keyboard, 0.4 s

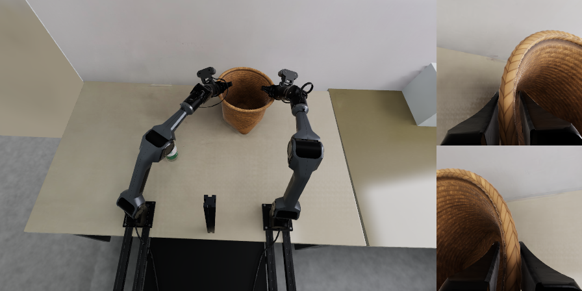R 267 829 724, -20 70 68, 95 31 -4, 17. L 22 833 751, 32 61 72, 89 -46 -1, 18. Camera 1050, 2 89 47, 100 -2 0

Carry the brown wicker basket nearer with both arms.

R> a14 r31 s10 q1 x6 L> a14 r29 s14 q1 x7
